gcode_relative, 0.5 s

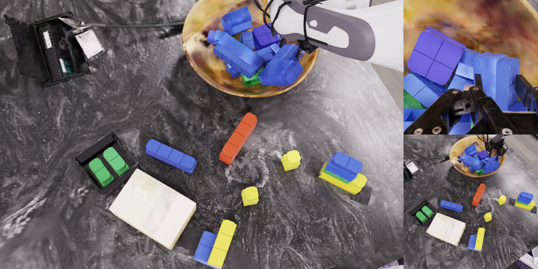R 595 -136 78, 0 0 -100, -94 -34 0, 44. Camera 204 358 930, 33 -19 -92, -51 -86 0

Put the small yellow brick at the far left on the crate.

G91 G1 X-12.4 Y7.7 Z90.7 A0.0 B0.0 C-1.8 S43.5
